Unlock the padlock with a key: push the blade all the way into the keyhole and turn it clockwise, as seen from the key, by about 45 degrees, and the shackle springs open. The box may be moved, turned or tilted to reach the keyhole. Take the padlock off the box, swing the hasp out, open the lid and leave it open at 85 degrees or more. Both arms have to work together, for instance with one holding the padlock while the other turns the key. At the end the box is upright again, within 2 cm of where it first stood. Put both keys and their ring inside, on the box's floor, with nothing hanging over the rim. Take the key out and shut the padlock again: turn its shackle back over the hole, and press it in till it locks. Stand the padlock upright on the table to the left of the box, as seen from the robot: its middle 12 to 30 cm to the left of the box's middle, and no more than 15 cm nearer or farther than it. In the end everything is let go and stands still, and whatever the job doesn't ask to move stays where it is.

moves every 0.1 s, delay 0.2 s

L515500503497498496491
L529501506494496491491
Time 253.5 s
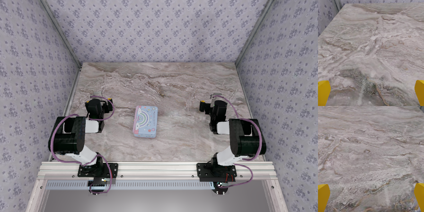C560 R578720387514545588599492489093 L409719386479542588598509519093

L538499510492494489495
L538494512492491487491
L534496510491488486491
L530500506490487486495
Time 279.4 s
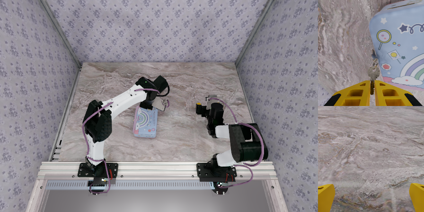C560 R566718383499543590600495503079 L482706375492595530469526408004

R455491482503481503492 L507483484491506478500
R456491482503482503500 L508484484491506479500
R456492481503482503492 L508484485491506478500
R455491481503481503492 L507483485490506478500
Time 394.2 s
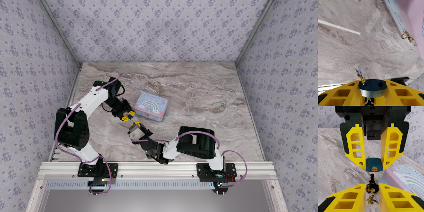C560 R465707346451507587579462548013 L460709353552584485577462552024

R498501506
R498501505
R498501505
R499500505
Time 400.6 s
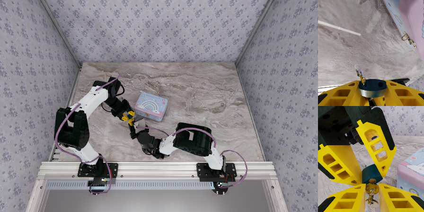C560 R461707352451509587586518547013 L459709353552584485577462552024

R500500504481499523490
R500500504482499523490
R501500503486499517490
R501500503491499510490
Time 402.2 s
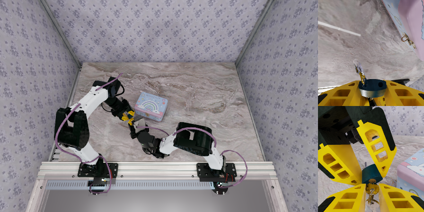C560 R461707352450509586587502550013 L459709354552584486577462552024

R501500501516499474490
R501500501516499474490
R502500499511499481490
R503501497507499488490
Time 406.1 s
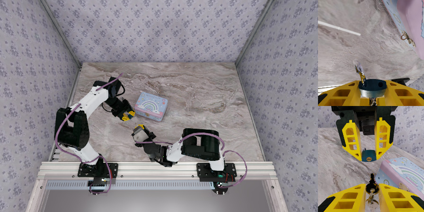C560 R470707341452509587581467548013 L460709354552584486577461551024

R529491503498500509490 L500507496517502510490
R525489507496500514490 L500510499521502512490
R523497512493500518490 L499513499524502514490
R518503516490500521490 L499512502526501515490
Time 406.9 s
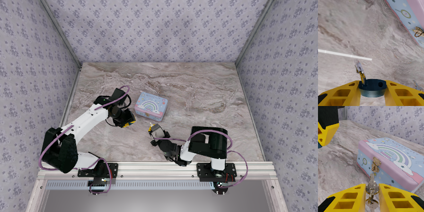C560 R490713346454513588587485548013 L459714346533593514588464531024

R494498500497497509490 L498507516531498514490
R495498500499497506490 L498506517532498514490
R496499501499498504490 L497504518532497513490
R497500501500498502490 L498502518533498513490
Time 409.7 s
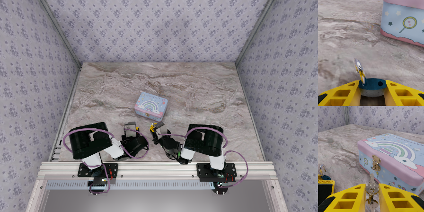C560 R490714347450512586586497551013 L459734348497542591600499504024

L494505496500501504490
L494505497499500504490
L495505497498500504490
L495505497498500504490
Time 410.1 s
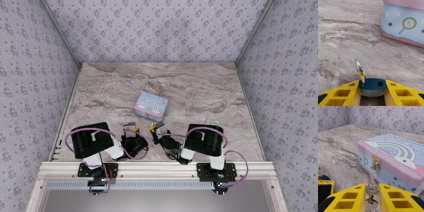C560 R490714347450512586586497551013 L459734348497540592600499504024

L496504498498500503490
L496504498498500503490
L497504498498500503490
L497504498498500503490
L497504498
L498504499
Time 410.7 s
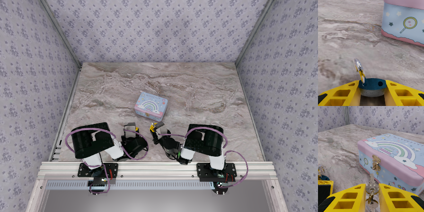C560 R489714347450512586586497551013 L459734347496539592600500504024

L499504499
L499504499
L499504499
L499503499
L499503499
L499504499
L499504499
L499504499
L499504499
L500502499498501501520
L500500500498501501520
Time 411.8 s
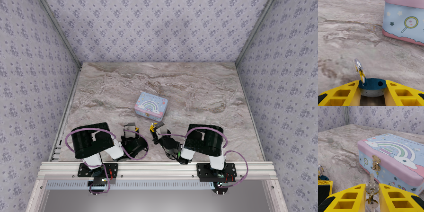C560 R489714347450512586586497551013 L458734347496539592600501505024

L502496495491500499513
L506494489482500496500
L506491485475499495500
L506489484473498493500
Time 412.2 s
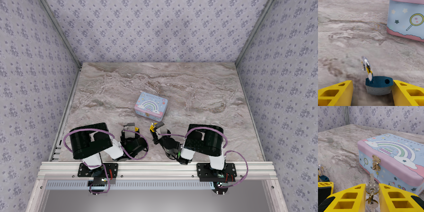C560 R489714347450512586586497551013 L457734346494545589600505504043

L505484488473496492500
L505480492474495492500
L507475496475495491500
L510472498476495490500
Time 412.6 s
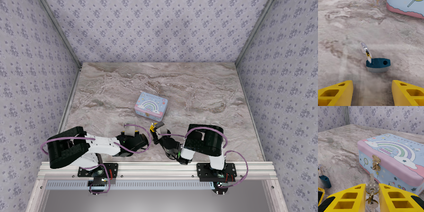C560 R490714347450512586586497551013 L456732341492570571600507504043

L511471500476496489500
L512470501476496489500
L512470505477498489500
L512472509477499489500
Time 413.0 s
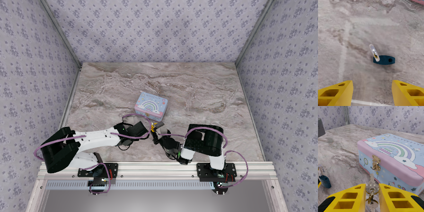C560 R490714347450512586586497551013 L456727339490588547599506511043

L510477513476500490500
L509480516476501490500
L509480518477502490500
L509479519478502490500
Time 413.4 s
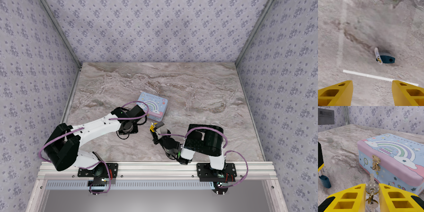C560 R490714347450512586586497551013 L455721342492598519599505516043

L510482515487503491500
L510485510495504492500
L509488507501504493500
L510488511504503494500
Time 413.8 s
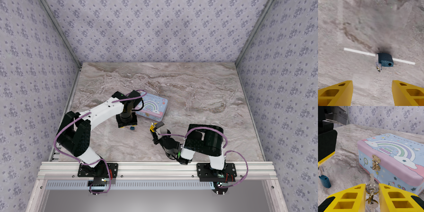C560 R490714347450512586586497551013 L454719345495600497598505517043

L512489515507502494500
L512489517508502494500
L511490516507501494500
L508492514507501495500
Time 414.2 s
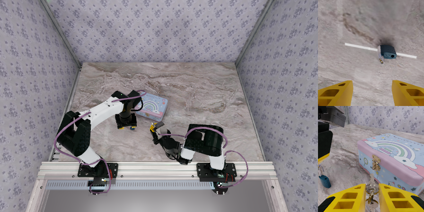C560 R490714347450512586586497551013 L455718344496600495599504515043

L507495511506500496500
L505496508505500497500
L503497506504500498500
L502497504
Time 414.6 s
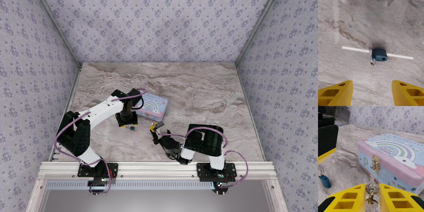C560 R490714347450512586586497551013 L457717346499600498599501514043

L501497502
L500498501
hold
hold
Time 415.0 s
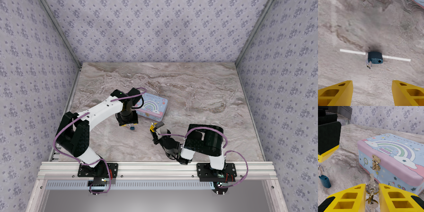C560 R490714347450512586586497551013 L457716347501600500599499514043

hold
L499504500499491500500
L499509500499483500500
L499513500499476500500
L497517499499471501500
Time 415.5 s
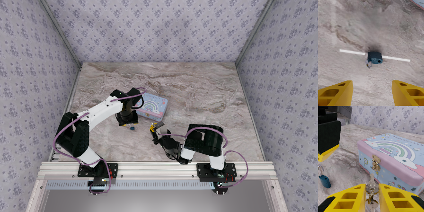C560 R490714347450512586586497551013 L458716347501600501598499517043

L495521496498472501500
L494523494497474502500
L495519495497481502500
L496518496497486502500
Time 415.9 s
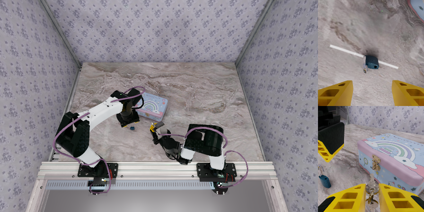C560 R490714347450512586586497551013 L458719348502600503592497539043

L496519495496490502500
L495521494495492502500
L494522493495494503500
L494524493495495503500
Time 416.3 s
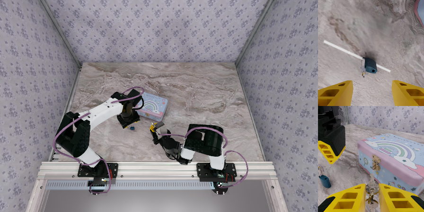C560 R490714347450512586586497551013 L459720348503600505588495547043

L493525492494496503500
L493522492494496503500
L494519492494497503500
L494517493495497503500
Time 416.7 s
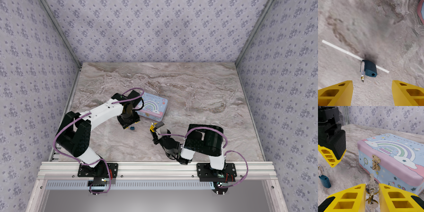C560 R490714347450512586586497551013 L459722348503600505587495548043

L493517492494497503500
L493517491494497504500
L493517491494497504500
L494514492495497503500
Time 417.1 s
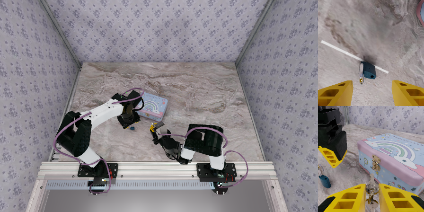C560 R490714347450512586586497551013 L459723349503600505587495548043

L496508495497498502500
L498502499
hold
L500500500500499500495
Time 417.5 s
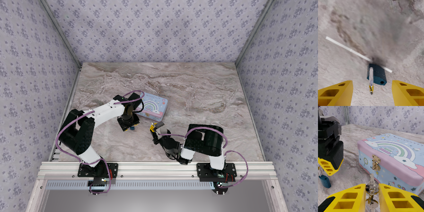C560 R490714347450512586586497551013 L457726347501600501586499550043

L500500500500500500495
L500500500500500500490
L500500500500500500490
L500500500500500500490
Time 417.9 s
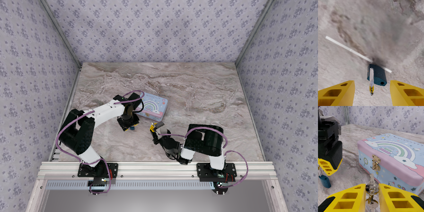C560 R490714347450512586586497551013 L457727347500600501586499551035

L500500500500500500490
L500500500500500500490
L500500500500500500492
hold
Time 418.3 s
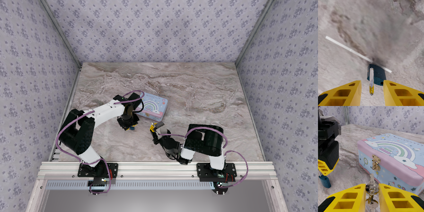C560 R490714347450512586586497551013 L457727347500600501586499551020

hold
hold
hold
hold
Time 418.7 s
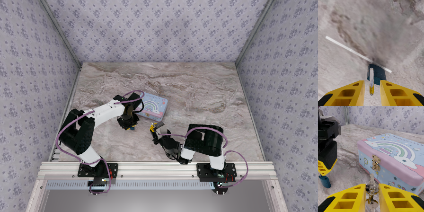C560 R490714347450512586586497551013 L457727347500600501586499551017

L500499500500500500495
L500498500500500500495
L500498500500500500493
L500498500500500500494
L500498500500500500495
L500498500500500500495
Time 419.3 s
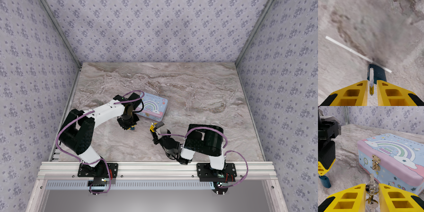C560 R490714347450512586586497551013 L457727347500600501586499551005

hold
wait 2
L500494499498493498505
L500490499497485497500
L500485499496479496500
